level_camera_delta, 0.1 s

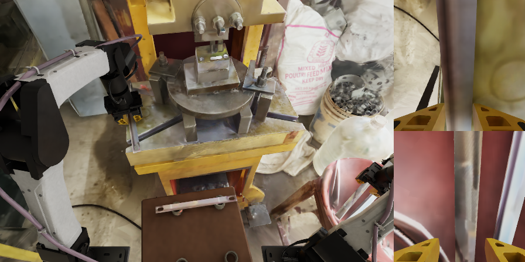R 588 785 313, 0 99 14, 64 11 -76, 36. L -219 551 444, 1 100 2, 96 -1 28, 21. Camera 1347, -2 81 58, 100 2 0

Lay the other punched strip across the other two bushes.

R500500500500500500499 L501495501501500500479
